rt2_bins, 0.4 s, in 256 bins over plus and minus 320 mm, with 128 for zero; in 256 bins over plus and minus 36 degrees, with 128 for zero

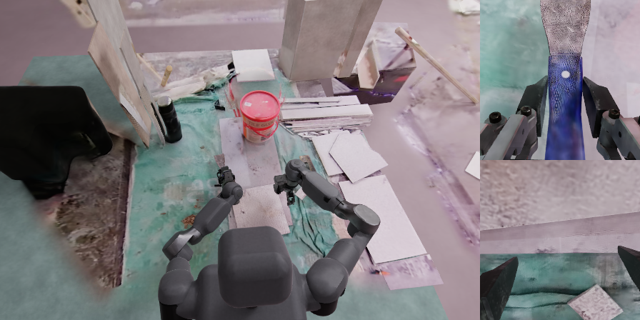R 523 -255 64, 0 0 -100, 99 14 0, 88. L 702 78 59, 75 15 -64, 20 -98 1, 31. Camera -102 40 1422, 55 -4 -84, -6 -100 1

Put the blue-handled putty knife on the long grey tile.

0 128 128 128 128 128 128 0 139 112 124 128 129 102 255
